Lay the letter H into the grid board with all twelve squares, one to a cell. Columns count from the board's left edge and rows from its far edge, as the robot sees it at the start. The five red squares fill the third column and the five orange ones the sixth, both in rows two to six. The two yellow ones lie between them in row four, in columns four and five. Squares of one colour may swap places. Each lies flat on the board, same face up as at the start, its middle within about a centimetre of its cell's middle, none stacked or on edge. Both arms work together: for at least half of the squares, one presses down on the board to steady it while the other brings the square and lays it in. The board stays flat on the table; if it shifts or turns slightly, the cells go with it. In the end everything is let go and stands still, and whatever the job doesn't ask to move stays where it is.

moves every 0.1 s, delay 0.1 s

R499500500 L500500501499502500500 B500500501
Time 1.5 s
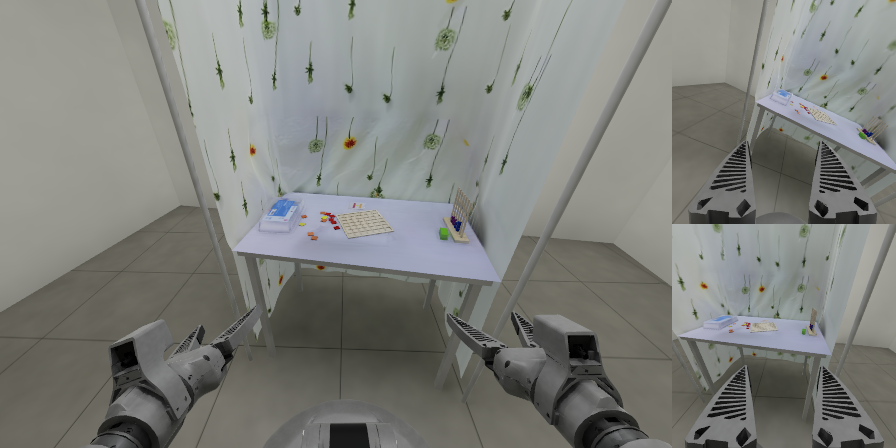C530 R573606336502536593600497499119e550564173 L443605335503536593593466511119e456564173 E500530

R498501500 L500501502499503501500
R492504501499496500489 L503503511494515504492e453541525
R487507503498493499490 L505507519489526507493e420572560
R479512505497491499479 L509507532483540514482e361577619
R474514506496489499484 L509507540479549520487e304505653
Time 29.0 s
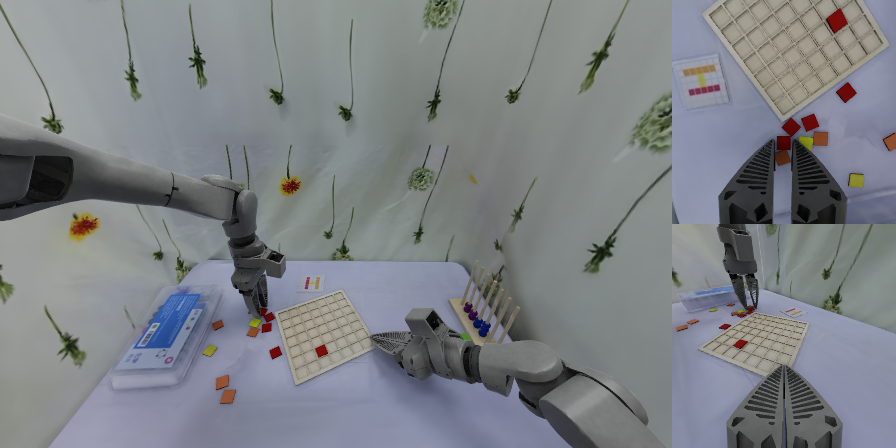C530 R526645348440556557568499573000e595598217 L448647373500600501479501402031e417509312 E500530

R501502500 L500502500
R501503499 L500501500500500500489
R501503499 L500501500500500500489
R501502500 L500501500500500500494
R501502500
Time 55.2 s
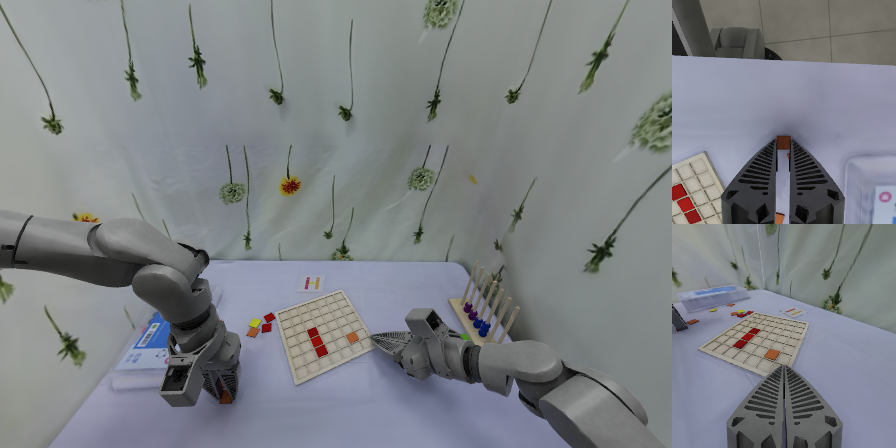C530 R526645348440556557569499573000e595598217 L445647316501600501400501498022e391505283 E500530

R501502500 L502493499
R501502500 L503486500
R502502500 L515484509500497500500
R502503499 L526485517500495500500
R501502499 L538492524500493501500
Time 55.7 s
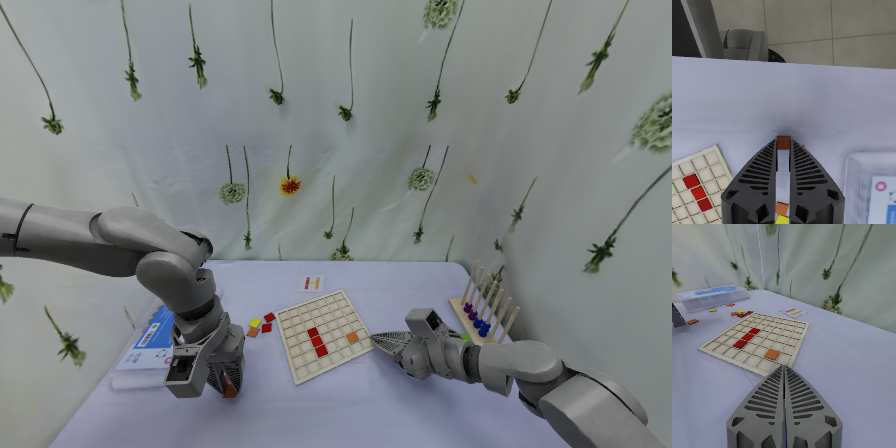C530 R526645348440556557569499573000e595598217 L449642319501600501400501495022e394502285 E500530

R501502500 L545498527499492501500
R502502500 L548502528499492502500
R501502500 L548504527500492501500
R501502499 L549505527500492501500
R501502499 L549504528499492501500
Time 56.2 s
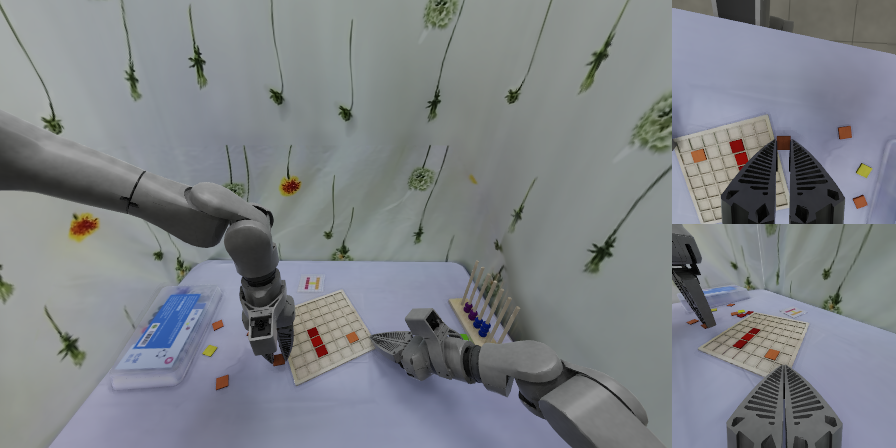C530 R526645348440556557569499573000e594598217 L473639334501600501402501481022e413498305 E500530

R501502500 L550504529499492501500
R501502500 L549504528500491501500
R501502499 L550504528500491501500
R501502499 L551505529499492501500e554511517
R501502500 L543508524499493501500e549511512
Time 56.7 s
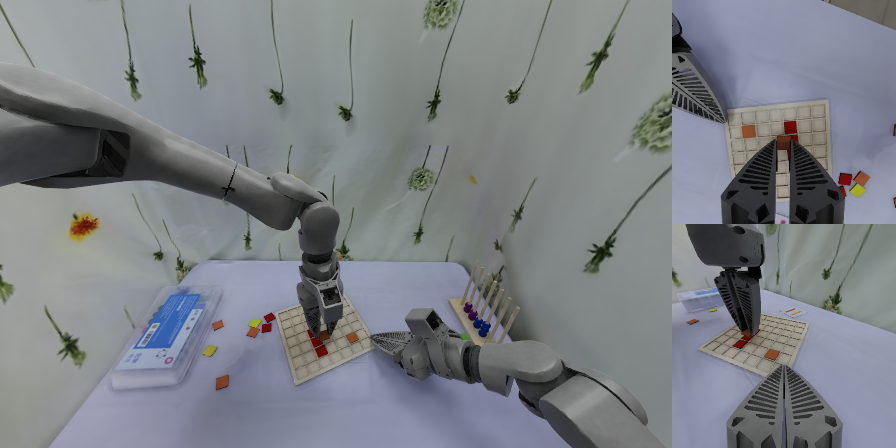C530 R526645348440556557569499573000e594598217 L498640349500600501406501466022e435503317 E500530

R501502500 L537508519500495500500
R501502500 L523509510500496500500
R501502499 L513509505
R501502499 L506508501
R501502500 L503506499e509499500
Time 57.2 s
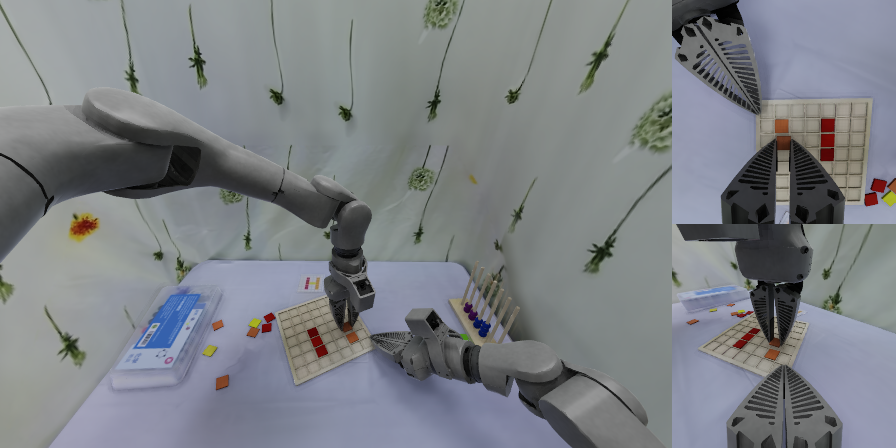C530 R526645348440556557569499573000e594598217 L510644357500600501409500460022e450507321 E500530

R501502500 L501503498e507497499
R501502500
R501502499 L502498500
R501502499 L502499499
R501502500
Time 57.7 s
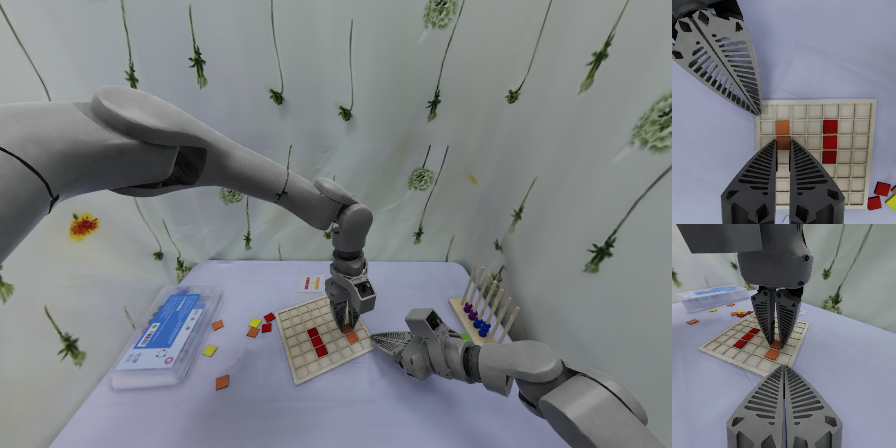C530 R526645348440556557569499573000e594598217 L511645357500600501409500459022e452507321 E500530

R501502500
R501502500
R501502499
R501502499
R501502500
R501502500
R501502500
R501502499
R501502499 L499501501
R501502500 L499502502
R501502500 L499502502
R501502500 L499502501
R501502499 L499502500500500500510
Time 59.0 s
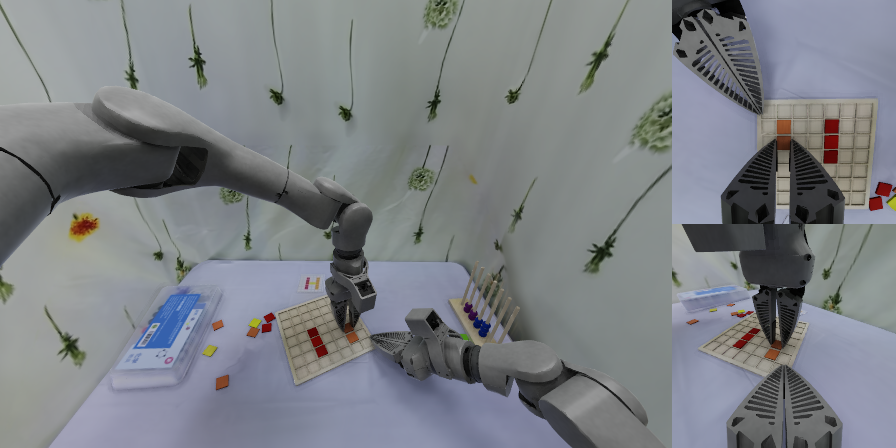C530 R526645348440556557569499573000e594598217 L511645358500600501409501459022e452508321 E500530

R501502499 L499502500500500500510
R501502500 L499501500500500500507
R501502500
R501502500
R501502499
R501502499 L498495500
R501502500 L497489499
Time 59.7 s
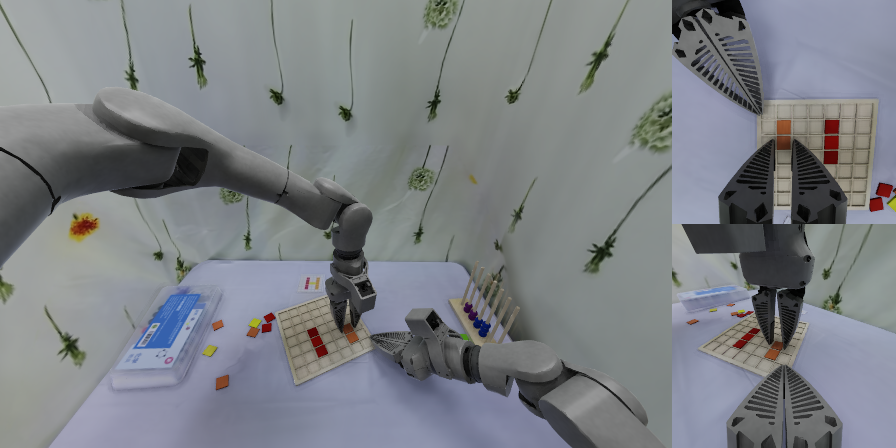C530 R526645348440556557569499573000e594598217 L511645357500600501409500459031e452507321 E500530

L487487495e491483495
R501502500 L479488491e484480494
R501502499 L466491487500500500500
R501502499 L460493484501501500500
R501502500 L456496484
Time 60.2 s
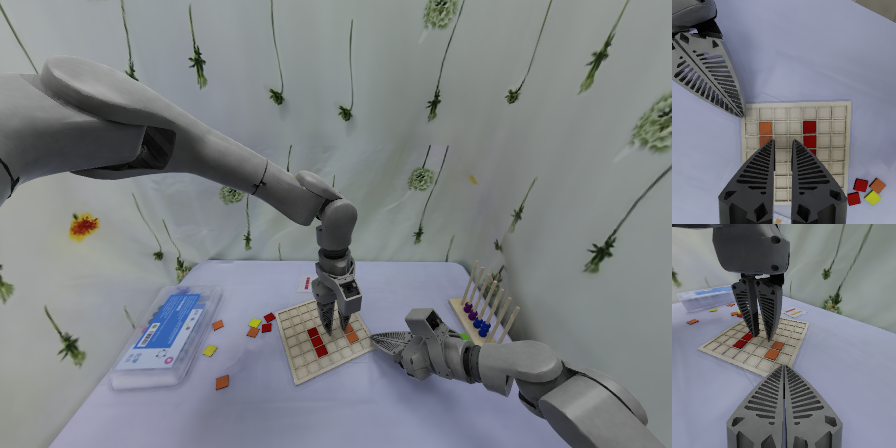C530 R526645348440556557569499573000e594598217 L499642350500600500408500461031e442500318 E500530

L458496484
R501502500 L457496484
R501502499 L458496484500500500500
R501502499 L458496484
R501502500 L459497483501501499500
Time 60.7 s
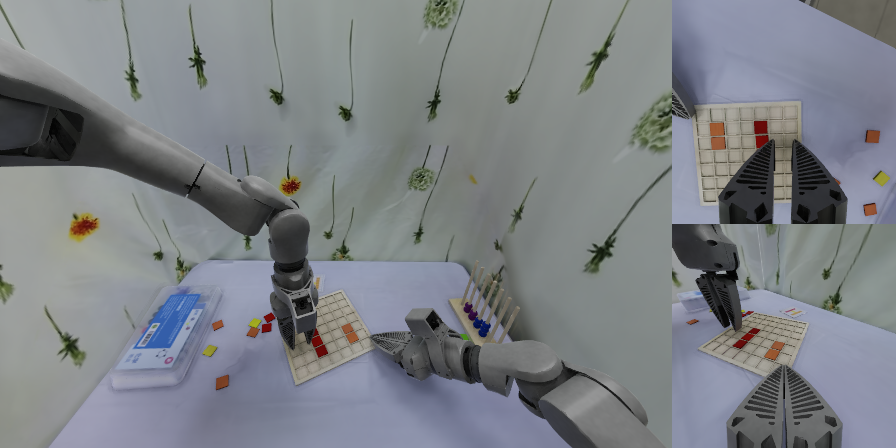C530 R526645348440556557569499573000e594598217 L479641342499600500408499462031e427495312 E500530

R501502500 L460497483
R501502500 L461496482
R501502499 L461496483500501499500
R501502499 L461496483
R501502500 L461497484
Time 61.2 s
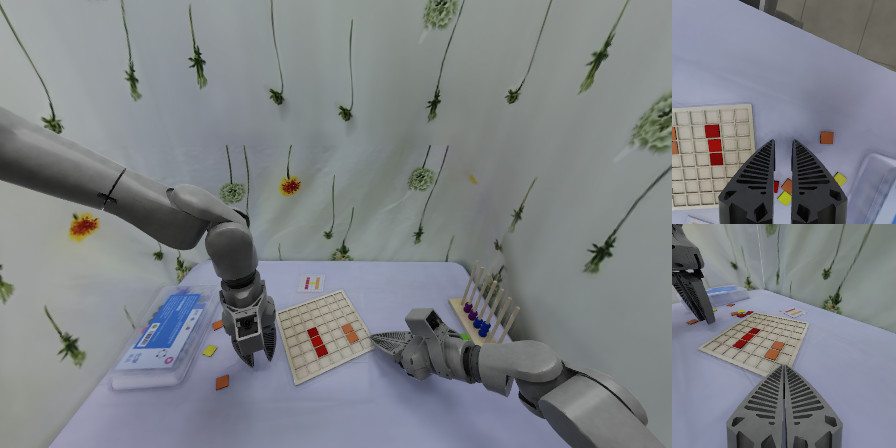C530 R526645348440556557569499573000e594598217 L457642331499600500407499464031e410493300 E500530

R501502500 L462497484501500499500
R501502500 L469500488e462518462
R501502499 L476504492e465525465
R501502499 L487508493501500498500
R501502500 L492509495
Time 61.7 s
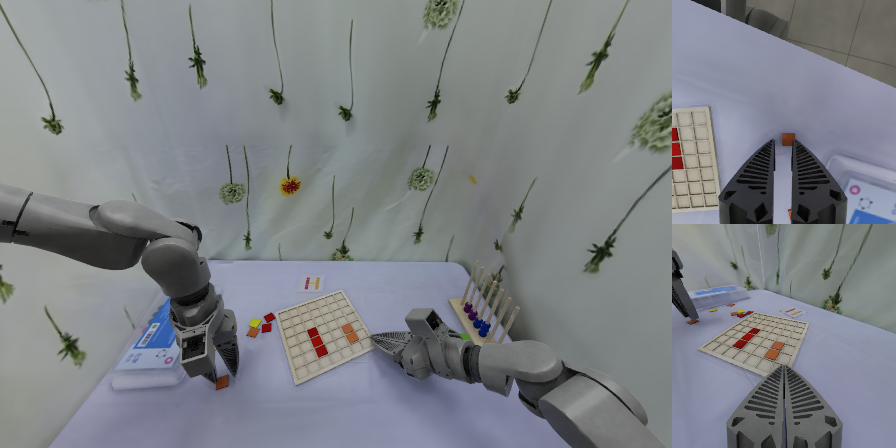C530 R526645348440556557569499573000e594598217 L441643324500600501406500465031e395498285 E500530

R501502500 L497506499
R501502500 L499505500e494513496
R501502499 L499504500e494512497
R501502499 L500503498
R501502500
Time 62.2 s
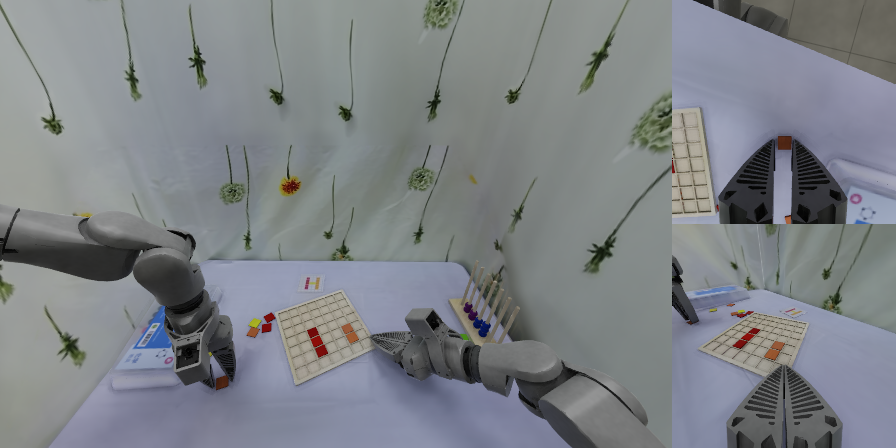C530 R526645348440556557569499573000e594598217 L440646323501600501406501465031e391503282 E500530

R501502500
R501502500
R501502500
R501502499
R501502499
R501502500
hold
R501502500
R501502499
R501502499
R501502500 L499502500
R501501500 L499503500
R501502500 L499503501
R501502499 L500503501
R501502499 L500502501e497507499
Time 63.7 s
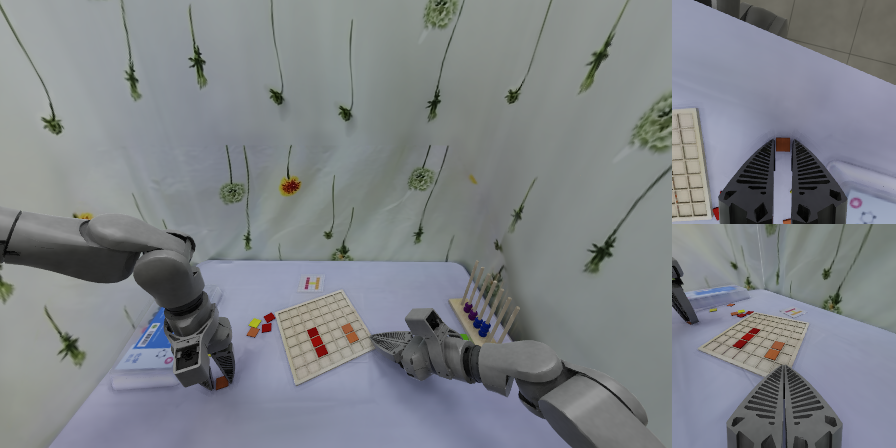C530 R526645348440556557569499573000e594598217 L439647323500600501406501465031e391503282 E500530

R501502500 Le497507498
L500502498
R501502500 L500502498
R501502499 L500501499499500500489
R501502499 L500500499499500500489
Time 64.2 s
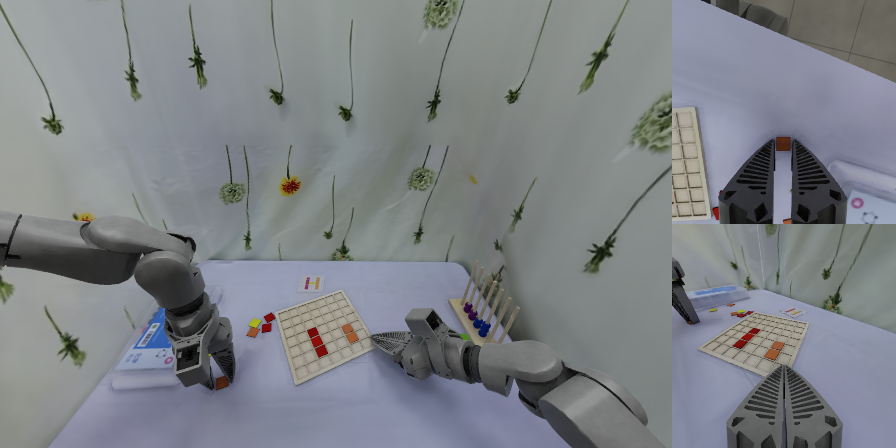C530 R526645348440556557569499573000e594598217 L439647323500600501406501465027e391504282 E500530

R501502500 L501500499500500500494
hold
R501502500
R501502499
R501502499 L501493502
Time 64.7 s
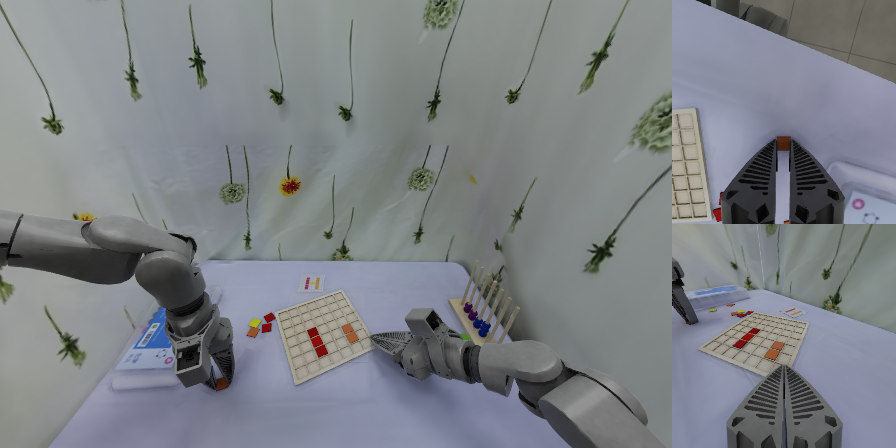C530 R526645348440556557569499573000e594598217 L439647323500600501406501465022e391504282 E500530

R501502500 L503486503
L517484509
R501502500 L529485516
R501502499 L540492522500499501500
R501502499 L548498525
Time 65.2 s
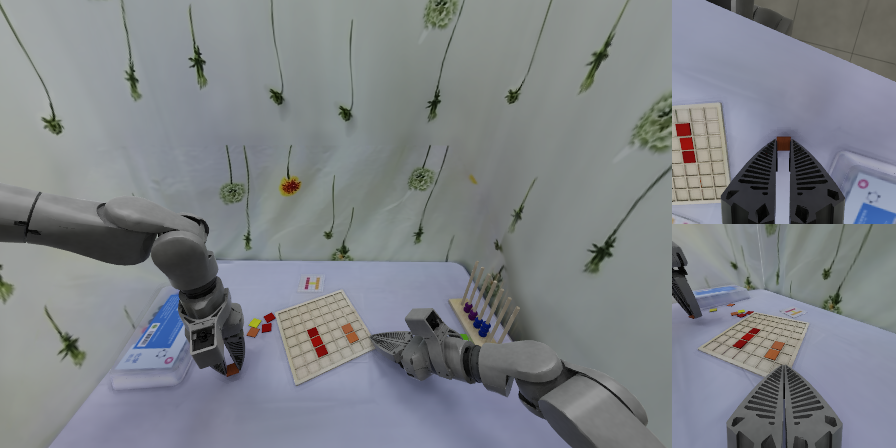C530 R526645348440556557569499573000e594598217 L447640329501600502407501464022e396500287 E500530

R501502500 L551503526499499501500
L552505525
R501502500 L552505526
R501502499 L553505527499499500500
R501502499 L553504527
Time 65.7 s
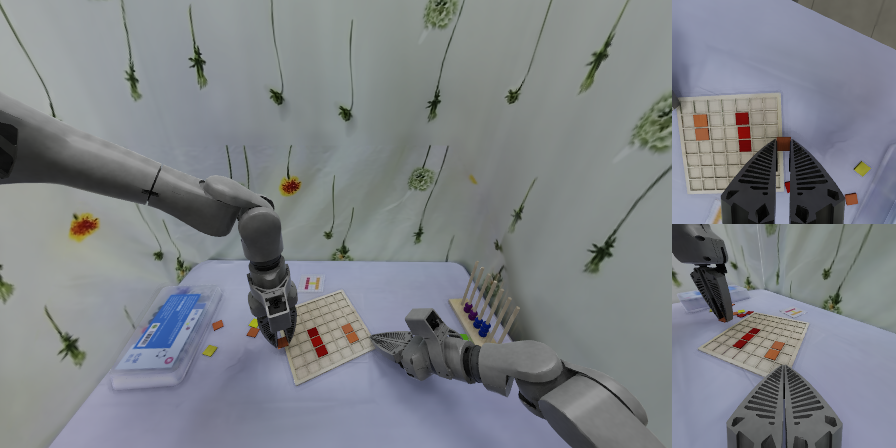C530 R526645348440556557569499573000e594598217 L473639344501600502408501462022e417498308 E500530

R501502500 L553504527
L554505527499499501500
L555505527
R501502499 L547508521
R501502499 L539510515499500500500e544513508
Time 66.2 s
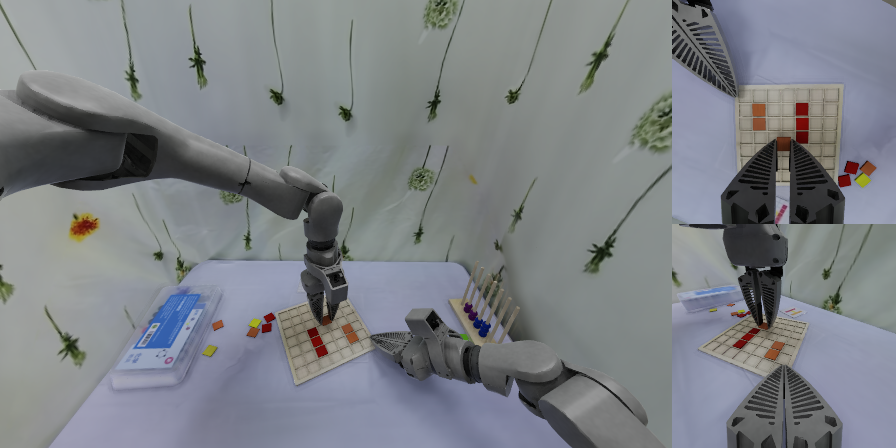C530 R526645348440556557569499573000e594598217 L498640360500600502409501459022e440504319 E500530

R501502500 L525511508e532508504
L516509505
L508508500
R501502499 L504508497
R501502499 L503505497
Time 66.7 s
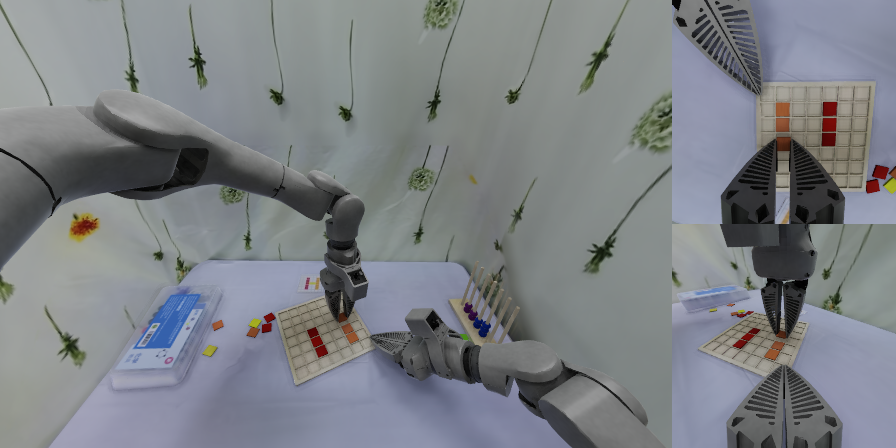C530 R526645348440556557569499573000e594598217 L507644364500600501409500459022e452508321 E500530

L501502498
L501501498
L501501498
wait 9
L500501500
L501503500
L501502500
L500501501
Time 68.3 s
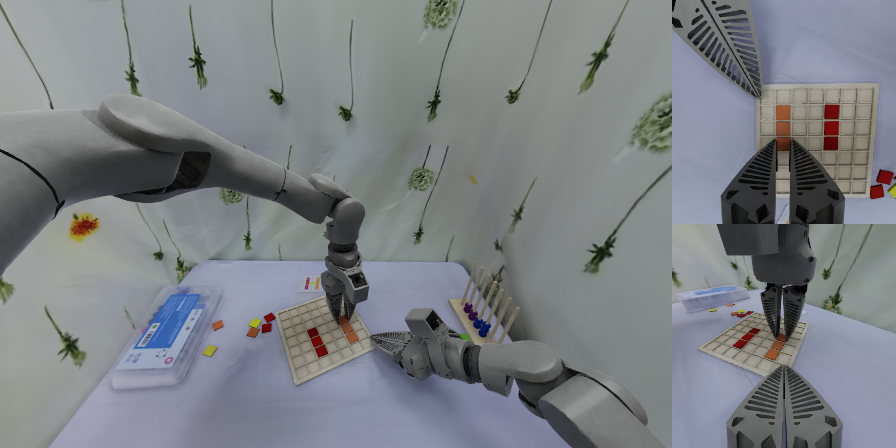C530 R526645348440556557569499573000e594598217 L508646363500600500409500459022e453509322 E500530

L499500501501500500510
L499500501501500500510
L499500502500499500507
L500499503
Le504497499
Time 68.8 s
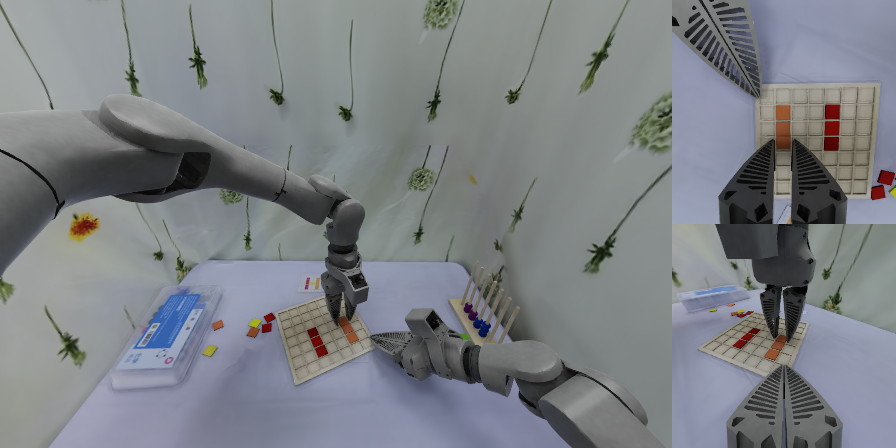C530 R526645348440556557569499573000e594598217 L507646364500600501409500459030e453509322 E500530

hold
hold
L498494500
L496488500500498500500
L481487500500488500500
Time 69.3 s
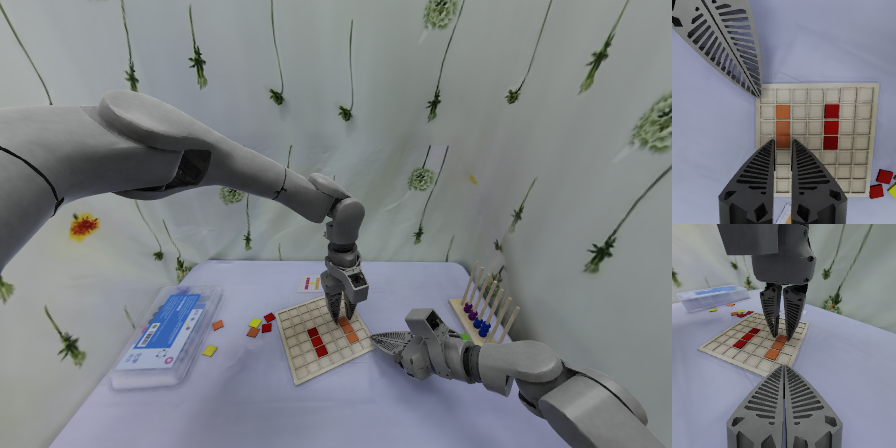C530 R526645348440556557569499573000e594598217 L507644363500600500409500458030e450507321 E500530

L467488501501480500500
L447492502501470501500
L436494502500463500500
L430496503501460500500
L429497502501460500500
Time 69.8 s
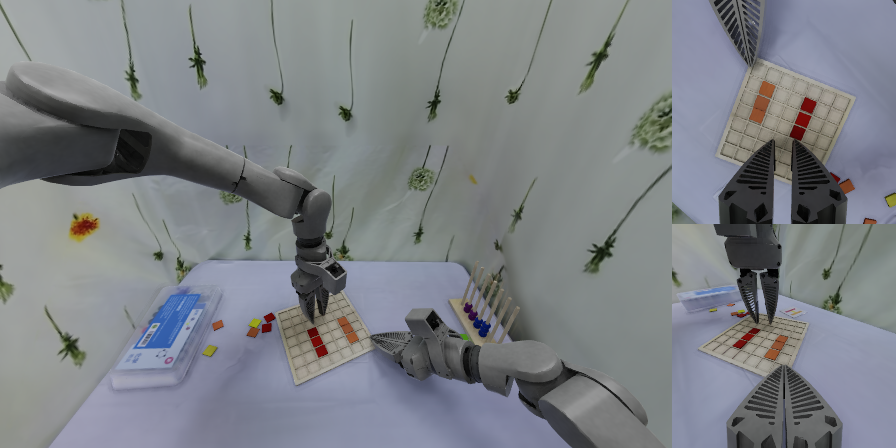C530 R526645348440556557569499573000e594598217 L487641362500600500436500423030e436502318 E500530

L430498501500461501500
L430499501500461501500e462497481
L430500501501461501500
L429499500501461501500
L429500499500460500500
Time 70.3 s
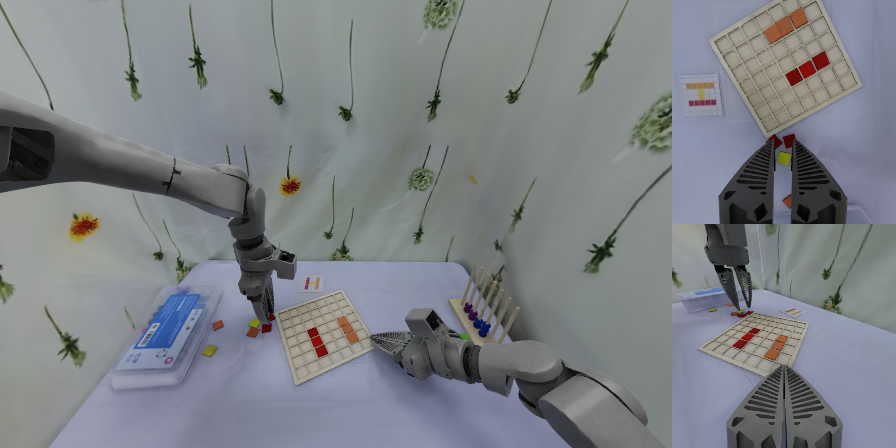C530 R526645348440556557569499573000e594598217 L453641362500600500498500400030e416501309 E500530

L429501499500460500500
L440505500500467501500
L451509498500473501500
L469511497500483500500
L480512497499490500500
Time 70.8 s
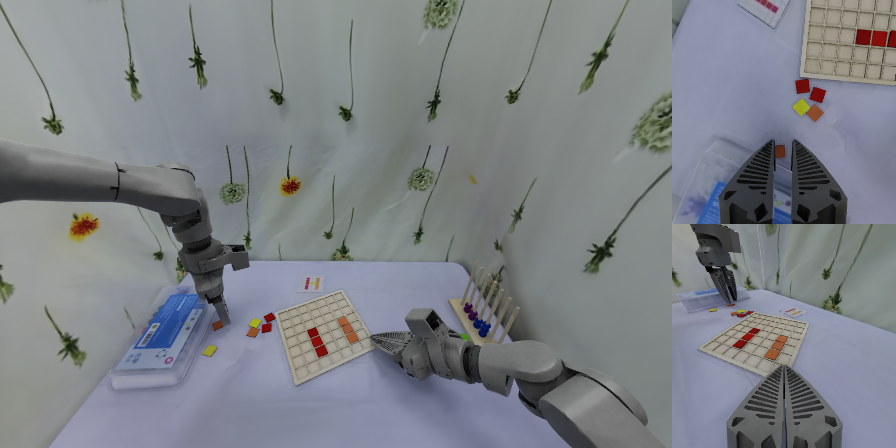C530 R526645348440556557569499573000e594598217 L425642362500600501551501414030e404506301 E500530

L492509498499495500500
L497507499
L499504499
hold
hold
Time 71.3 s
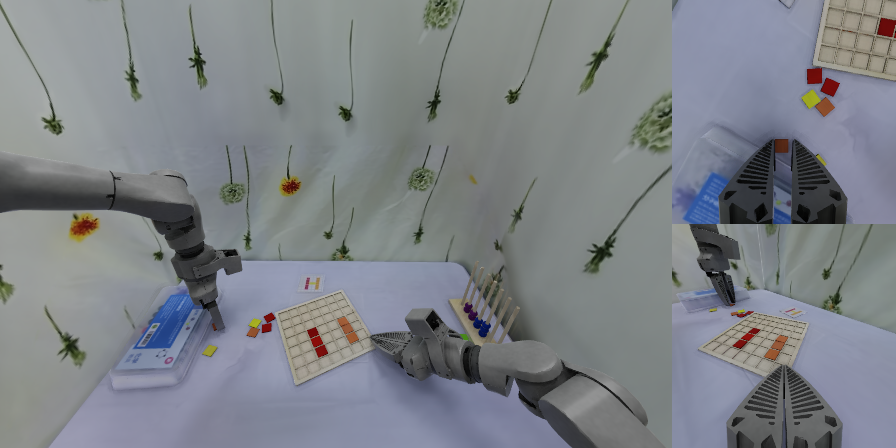C530 R526645348440556557569499573000e594598217 L422646362500600500557500417030e403508300 E500530

hold
hold
hold
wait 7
L499500501
L498501502500501500500
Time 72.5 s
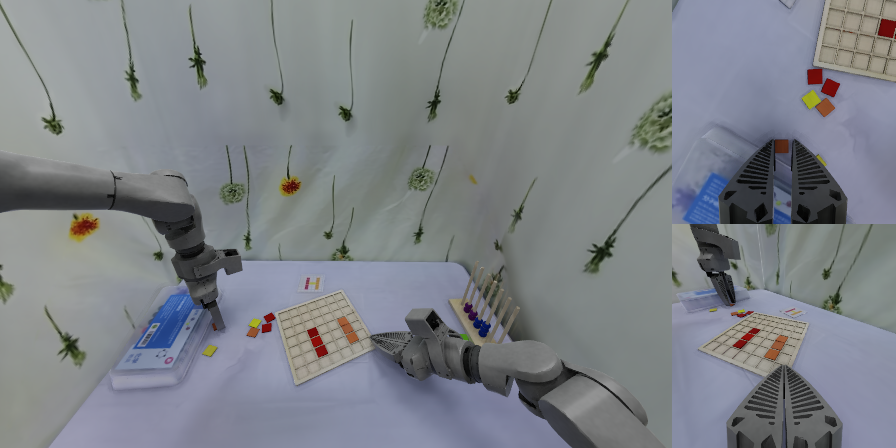C530 R526645348440556557569499573000e594598217 L422646362500600500557500418030e403508301 E500530

L499502501
L500502502
L500502502
L500503501
L501503501
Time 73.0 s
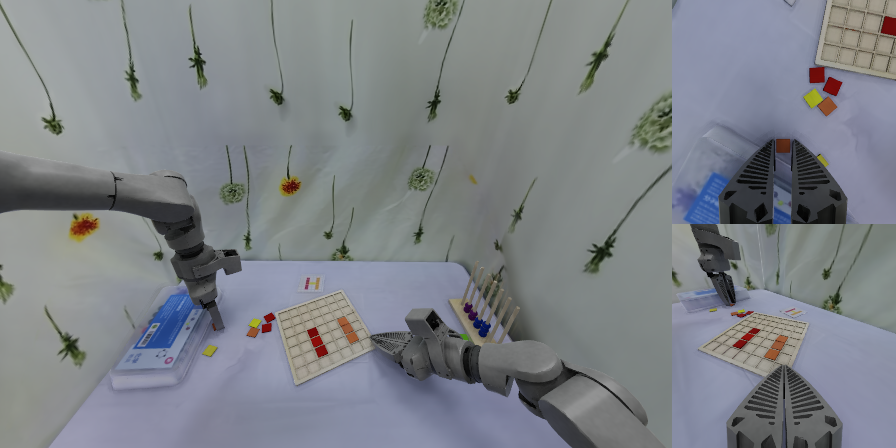C530 R526645348440556557569499573000e594598217 L421647362500600500557500418030e403508301 E500530

L501503501
L501502502501501500490
L501501502501501500490
L501500501500500500494
hold
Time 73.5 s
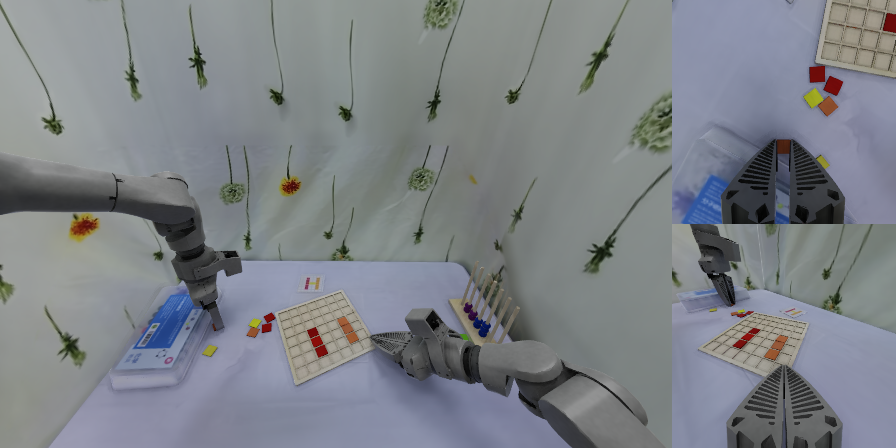C530 R526645348440556557569499573000e594598217 L421647362499600500556501417022e403509301 E500530

hold
hold
R501502500 L503492500500502500500
R501502500 L505485500
R501502500 L518483503500511500500
R501502500 L530486504500519500500
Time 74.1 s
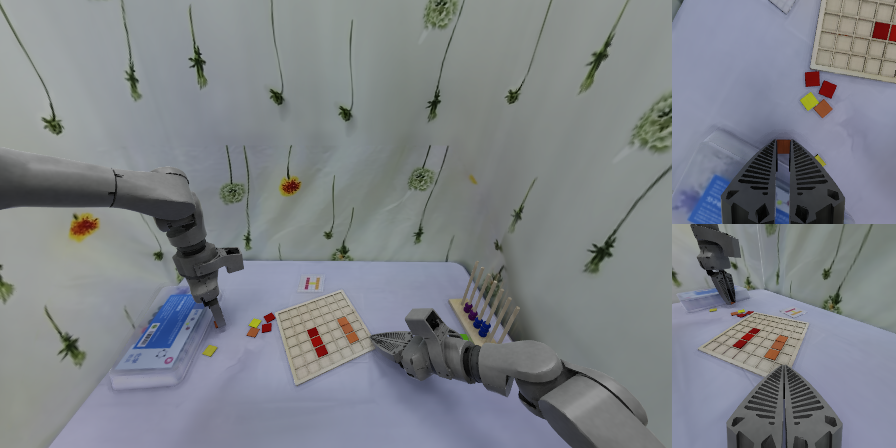C530 R526645348440556557569499573000e594598217 L423644362499600500553500415022e404507301 E500530

R501503500 L550490506501530500500
R501503500 L561493507501536500500
R501503499 L568496505500539500500
R501502499 L567498505500539500500
R501502500 L566500504499539500500
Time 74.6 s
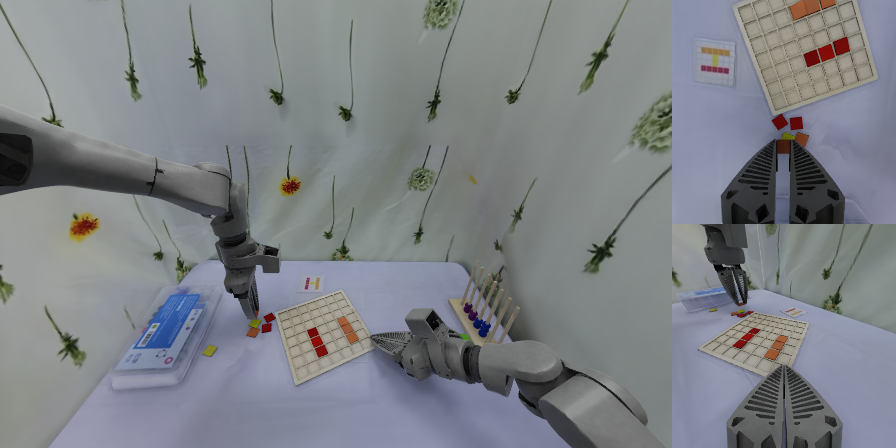C530 R526645348440556557569499573000e594598217 L450640365500600501501501400022e415502308 E500530

R501502500 L565501504499539500500
R501502500 L566501505500539500500
R501502500 L567501504500539500500
R501502500 L567502503500539500500
R501503499 L567503503499538500500
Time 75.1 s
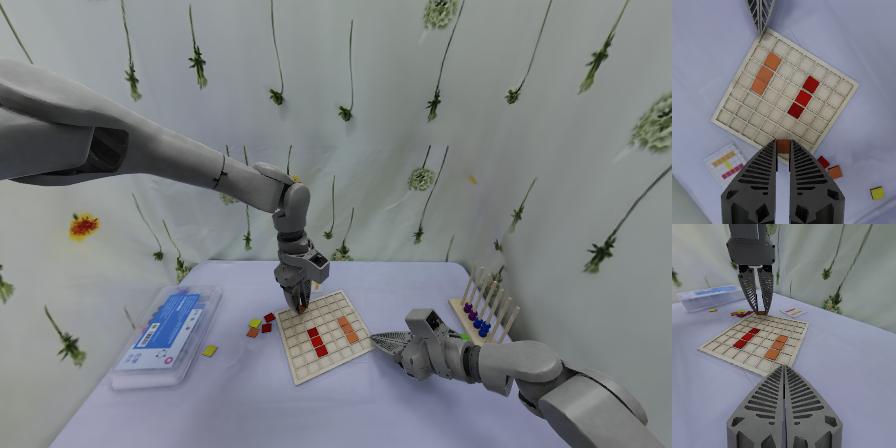C530 R526645348440556557569499573000e594598217 L485640369500600502433501426022e437503318 E500530

R501503499 L556506502499532501500
R501502500 L546509501500527501500
R501502500 L529510499500517500500
R501502500 L517510499499509500500
R501503499 L506508500500504500500e514503500
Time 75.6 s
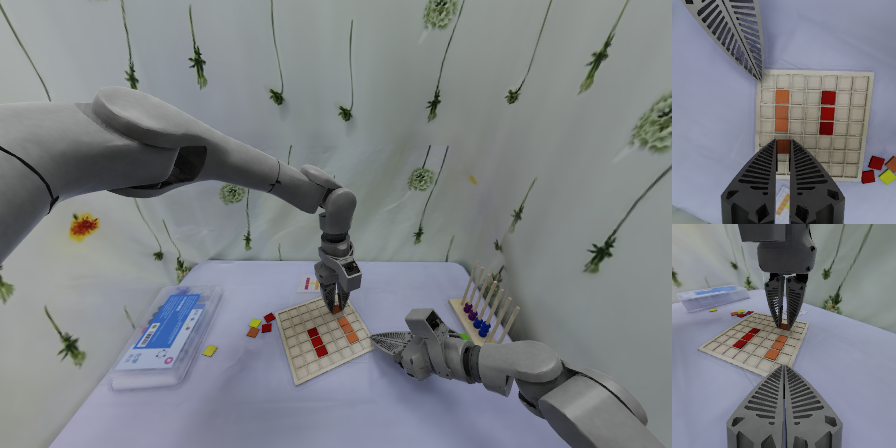C530 R526645348440556557569499573000e594598217 L505643370500600501410500457022e453508321 E500530

R501503499 L503506500e510500500
R501502500 L501502500
R501502500
R501502500
R501502500
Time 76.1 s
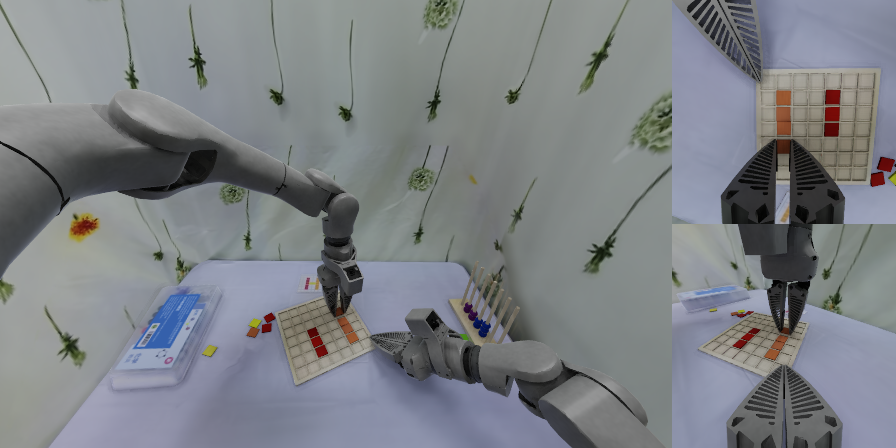C530 R526645348440556557569499573000e594598217 L505645370500600501409501459022e456509321 E500530

R501502500
R501503499
R501503499
R501502500
R501502500
R501502500
R501502500
R501502500
R501503499
R501503499 L500501500
R501502500 L500502500
R501502500 L500502500
R501502500 L499502500
R501502500 L499502500499500500510
R501502499 L500502500500500500510
R501503499 L500501499500500500507
R501502500
R501502500 L499500502
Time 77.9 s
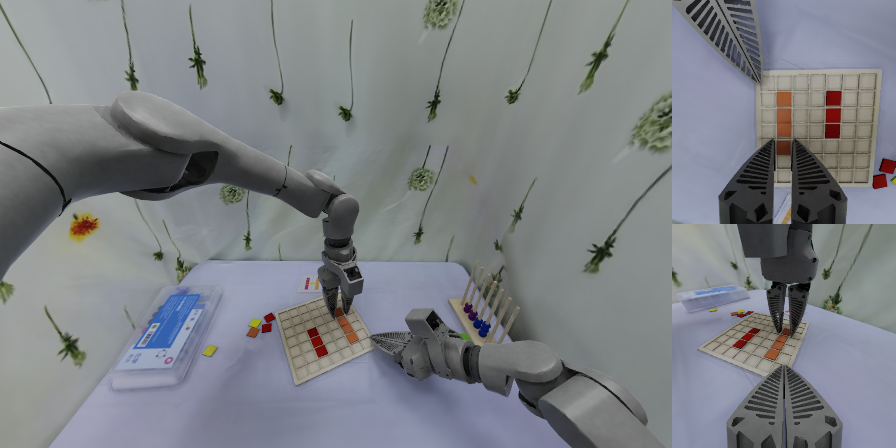C530 R526645348440556557569499573000e594598217 L506646369501600501409501459030e456509322 E500530

R501502500
R501502500 L497494500
R501502500 L496488499500499500500
R501503499 L481487495500494501500
R501503499 L468488490500489500500
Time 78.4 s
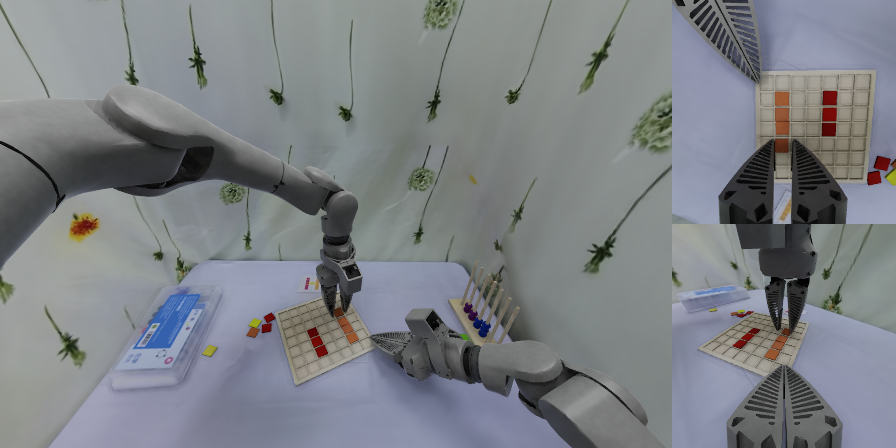C530 R526645348440556557569499573000e594598217 L504643369500600501409500458031e453507321 E500530

R501502500 L450492486500484500500
R501502500 L441493483500481500500e453476486
R501502500 L436495481501480500500
R501502500 L439495483501480499500
R501502499 L439495482501480499500
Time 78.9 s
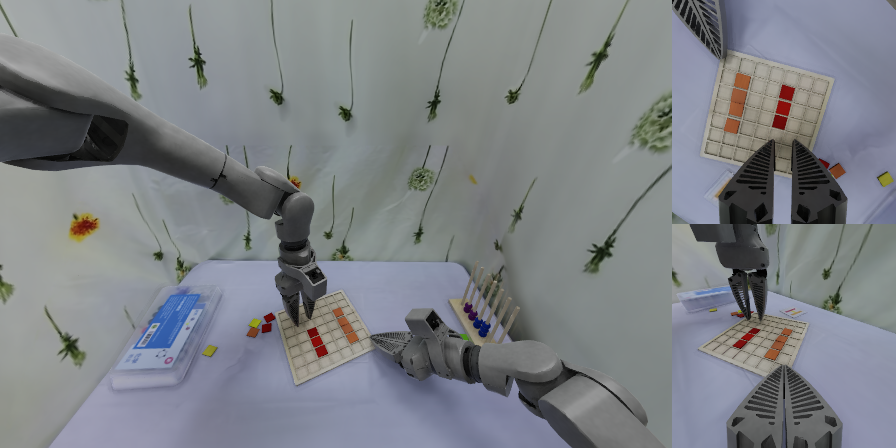C530 R526645348440556557569499573000e594598217 L474641358499600500427499431031e431497314 E500530

R501503499 L438496482501480499500
R501502500 L439496482501479499500
R501502500 L440496482501479499500
R501502500 L441497482501480499500
R501502500 L441498483501480499500
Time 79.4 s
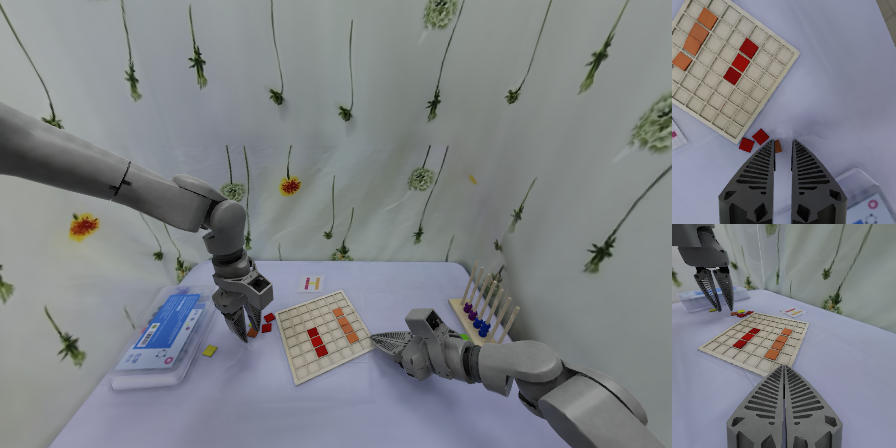C530 R526645348440556557569499573000e594598217 L445642348499600500452499412031e411494301 E500530

R501502500 L450501488501483499500
R501503499 L460504492501486499500
R501503499 L475506496501491500500e477517478
R501502500 L486507498501495500500e482519485
R501502500 L496509496
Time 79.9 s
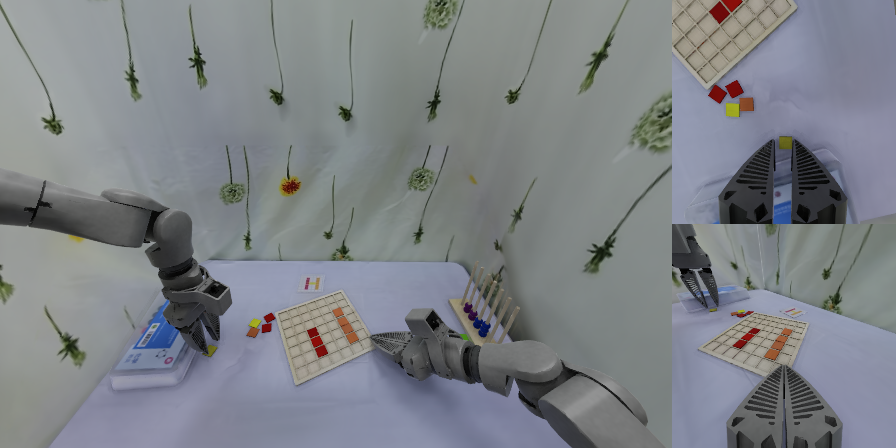C530 R526645348440556557569499573000e594598217 L424643343499600501474500404031e397498288 E500530

R501502500 L499508496
R501502500 L499504500
R501502500 L500501502e497504498
R501503499 L500500502e497504498
R501503499
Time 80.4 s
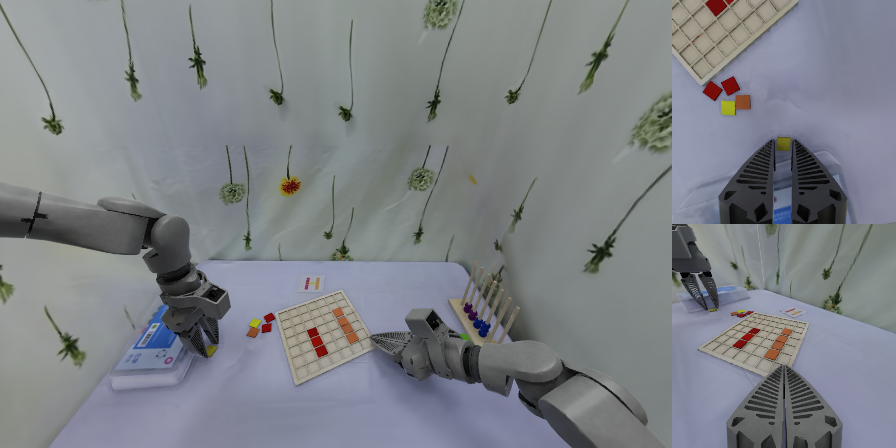C530 R526645348440556557569499573000e594598217 L424646343500600501475500403031e395501287 E500530

R501502500
R501502500
R501502500
R501502500
R501502499
R501503499
R501502500
R501502500
R501502500
R501502500 L500501501500502500500
R501502499 L499503502500504500500
R501503499 L500503501
R501502500 L500503500
